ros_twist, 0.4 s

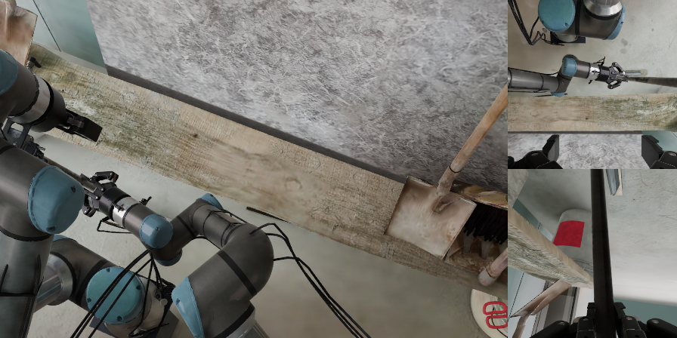R 251 591 452, 23 91 -36, -97 18 -16, 23. L 212 425 1028, 21 1 -98, 0 100 1, 87. Camera -78 -40 1994, 33 13 -94, 38 -93 0

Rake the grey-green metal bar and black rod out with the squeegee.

right_twist: {linear: {x: 0.096, y: -0.245, z: 0.003}, angular: {x: -0.06, y: 0.20, z: -0.04}}
right_gripper: {position: 0.000}
left_twist: {linear: {x: 0.000, y: 0.000, z: 0.000}, angular: {x: 0.00, y: 0.00, z: 0.00}}
left_gripper: {position: 0.087}
